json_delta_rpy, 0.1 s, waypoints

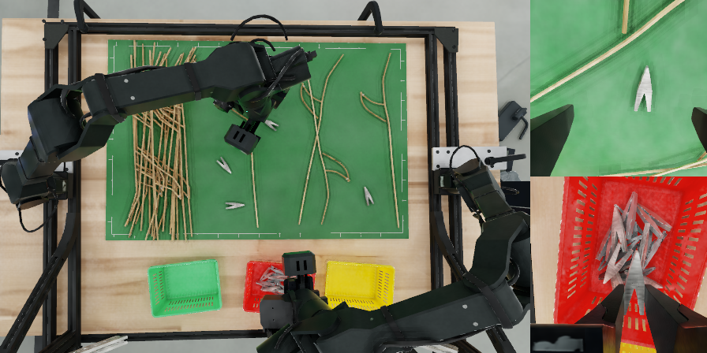R -232 -73 88, -8 14 -99, 100 5 -7, 13. L 141 -19 54, -14 -18 -97, 86 -51 -3, 80. Camera 0 0 703, 2 -3 -100, -1 -100 3

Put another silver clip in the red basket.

{"right": {"position": {"x": -1.1, "y": 0.4, "z": -16.1}, "rotation": {"roll": 0.2, "pitch": -0.2, "yaw": 0.1}, "grip": 0.00}, "left": {"position": {"x": 0.2, "y": -0.2, "z": 0.6}, "rotation": {"roll": 0.2, "pitch": 0.3, "yaw": 0.1}}}
